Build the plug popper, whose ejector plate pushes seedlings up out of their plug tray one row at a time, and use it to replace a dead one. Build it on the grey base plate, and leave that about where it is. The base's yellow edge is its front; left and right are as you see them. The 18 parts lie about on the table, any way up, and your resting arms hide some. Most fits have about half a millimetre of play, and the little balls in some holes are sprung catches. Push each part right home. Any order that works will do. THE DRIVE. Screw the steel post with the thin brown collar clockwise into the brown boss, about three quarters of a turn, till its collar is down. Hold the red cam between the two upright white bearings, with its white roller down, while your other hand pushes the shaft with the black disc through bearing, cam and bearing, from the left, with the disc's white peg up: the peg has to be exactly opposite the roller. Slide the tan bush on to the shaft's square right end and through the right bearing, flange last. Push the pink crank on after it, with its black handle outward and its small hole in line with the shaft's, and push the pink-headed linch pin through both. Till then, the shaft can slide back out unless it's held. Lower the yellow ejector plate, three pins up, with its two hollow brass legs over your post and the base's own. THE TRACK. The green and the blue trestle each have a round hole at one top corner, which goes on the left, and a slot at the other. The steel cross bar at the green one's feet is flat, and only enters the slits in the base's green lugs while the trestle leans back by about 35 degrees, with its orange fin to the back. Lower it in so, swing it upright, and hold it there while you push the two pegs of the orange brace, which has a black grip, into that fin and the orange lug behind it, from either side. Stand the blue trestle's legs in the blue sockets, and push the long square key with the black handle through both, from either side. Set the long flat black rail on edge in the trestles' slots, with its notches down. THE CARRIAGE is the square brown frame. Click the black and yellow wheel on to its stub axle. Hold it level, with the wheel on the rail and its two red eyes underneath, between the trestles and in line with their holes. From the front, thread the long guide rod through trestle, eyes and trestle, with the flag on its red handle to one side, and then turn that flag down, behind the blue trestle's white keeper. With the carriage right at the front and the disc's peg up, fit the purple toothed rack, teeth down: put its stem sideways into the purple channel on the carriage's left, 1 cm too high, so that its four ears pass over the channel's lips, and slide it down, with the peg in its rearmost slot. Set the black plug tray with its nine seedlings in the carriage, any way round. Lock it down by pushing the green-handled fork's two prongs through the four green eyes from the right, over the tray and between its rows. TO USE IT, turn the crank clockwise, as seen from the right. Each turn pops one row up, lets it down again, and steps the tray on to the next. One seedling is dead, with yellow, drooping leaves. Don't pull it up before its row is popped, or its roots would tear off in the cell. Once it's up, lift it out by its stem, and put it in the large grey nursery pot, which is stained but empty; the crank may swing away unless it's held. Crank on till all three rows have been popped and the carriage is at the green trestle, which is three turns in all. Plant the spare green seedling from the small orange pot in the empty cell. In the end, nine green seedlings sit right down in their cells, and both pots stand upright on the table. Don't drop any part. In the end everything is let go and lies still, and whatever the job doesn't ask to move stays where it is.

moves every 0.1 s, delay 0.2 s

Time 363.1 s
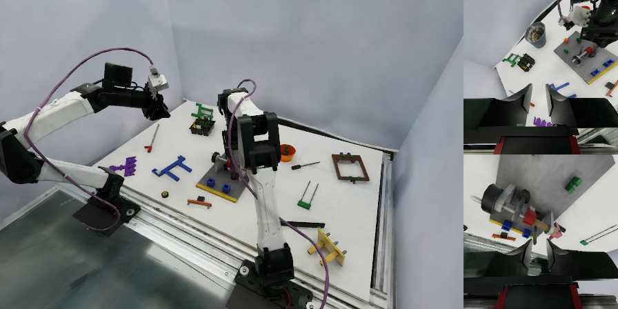C539 R503650417499600507599499516033 L442607443573541554542536417032

R491504510504487502500
R491504510503491502500
R491504509503493502500
R491504508503495502500
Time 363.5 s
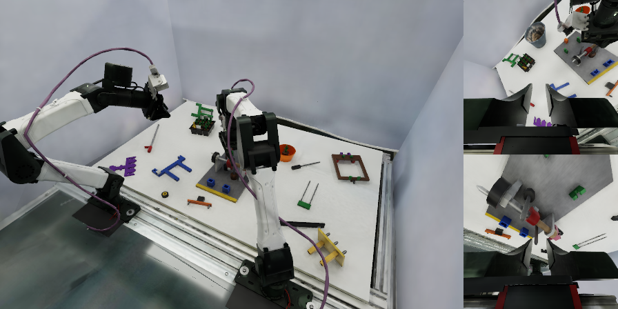C539 R502650418498600508596500529033 L442607443573541554542536417032

R491503509503495502500
R491503509503496502500
R491503508503496502500
R491503508503496502500
